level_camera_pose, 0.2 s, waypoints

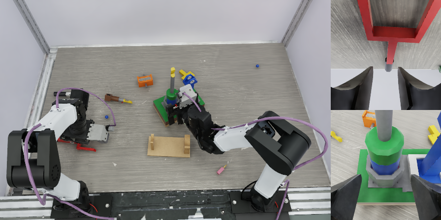R 34 860 530, -45 23 86, 89 0 46, 73. L -371 908 429, -25 97 7, -12 4 -99, 36. Camera 959, -1 86 51, 100 1 0
R508715382455523586589500546073 L407727357475597507488504401036

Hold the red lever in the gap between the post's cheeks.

R508715382455523586589500546074 L407727355474597504487500401035
